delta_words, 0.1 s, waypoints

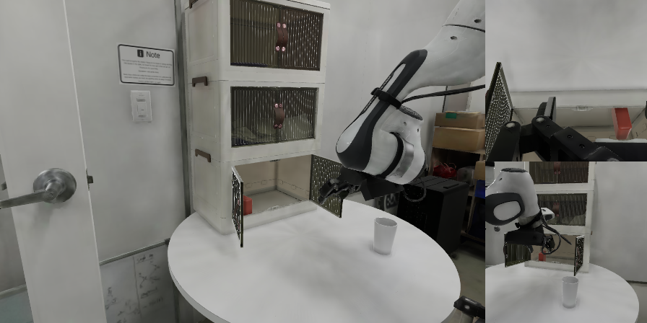R 268 311 803, -29 81 52, -88 0 -48, 87. Camera 486, 0 23 97, 100 0 0

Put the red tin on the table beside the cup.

R left 24 up 2 away 15 cw 1 tipleft 1
